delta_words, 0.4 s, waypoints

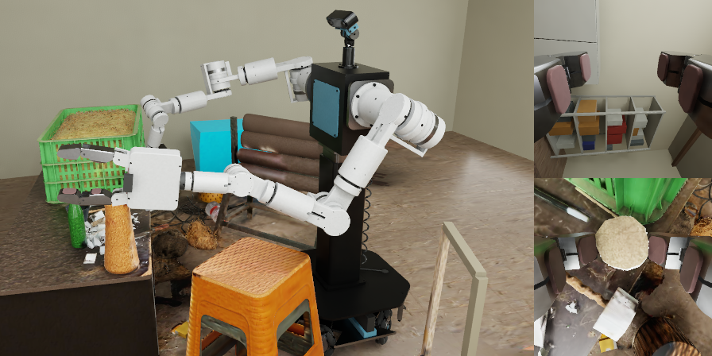R -580 882 2196, -35 87 36, 71 0 70, 57. L -497 428 1203, -97 -13 -21, 14 -99 -2, 101. Base. Camera 926, 0 34 94, 100 0 0

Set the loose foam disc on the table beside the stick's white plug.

R down 19 near 1 tipaway 0 open 35 L right 0 tipaway 0 open 1 B500500500
